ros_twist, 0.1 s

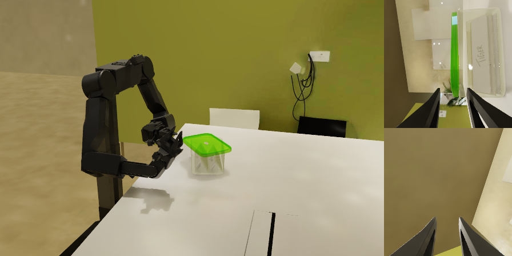R 446 -350 275, 45 -12 88, 88 -12 -47, 30. L 304 -29 108, 98 -15 9, 9 3 -100, 36. Camera 992 -1666 807, -32 88 -34, 94 34 0

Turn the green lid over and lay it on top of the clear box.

right_twist: {linear: {x: 0.000, y: 0.000, z: 0.000}, angular: {x: 0.00, y: 0.00, z: 0.00}}
right_gripper: {position: 0.030}
left_twist: {linear: {x: -0.036, y: 0.003, z: 0.000}, angular: {x: -0.04, y: 0.01, z: -0.04}}
left_gripper: {position: 0.037}
